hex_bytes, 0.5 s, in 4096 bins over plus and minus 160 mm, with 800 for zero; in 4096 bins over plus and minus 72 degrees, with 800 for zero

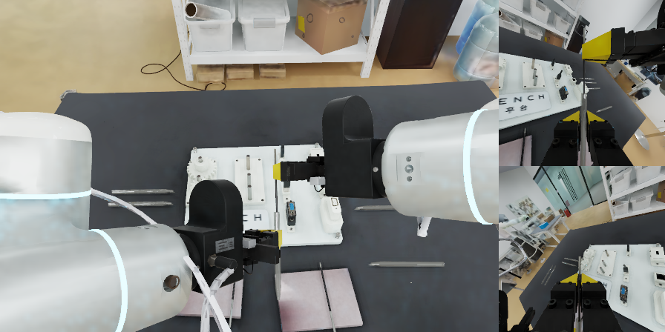R 41 389 326, -65 59 48, 76 48 43, 2. L 30 451 253, 64 59 50, 77 -49 -40, 8. Camera 592, -1 75 66, 100 1 0

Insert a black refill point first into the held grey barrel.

6747F87FE800800800FFF800800800800800800FFF
